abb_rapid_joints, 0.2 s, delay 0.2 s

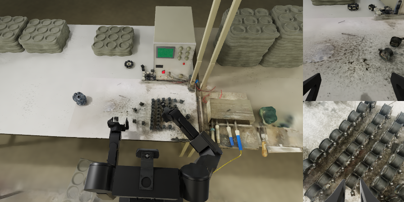R joints -37 26 47 -91 -43 0 66, 496 -91 90, 41 36 -84, 66 -75 0, 20. L joints -3 -6 2 105 4 0 -31, 453 233 93, 95 1 -32, 0 -100 -2, 99. Camera -95 -35 1268, 51 3 -86, 3 -100 -1
T_ROB_R: MoveAbsJ [-36.7,25.9,46.9,-90.7,-43.1,-0.1,65.7], vmax, fine, tool0;
T_ROB_R: g_MoveTo 19.5;
T_ROB_L: MoveAbsJ [-3.1,-5.6,1.7,105.3,4.5,0.3,-31.4], vmax, fine, tool0;
T_ROB_L: g_MoveTo 98.9;

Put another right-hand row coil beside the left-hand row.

T_ROB_R: MoveAbsJ [-29.5,42.4,39.5,-96.4,-51.4,11.6,59.8], vmax, fine, tool0;
T_ROB_R: g_MoveTo 20.9;
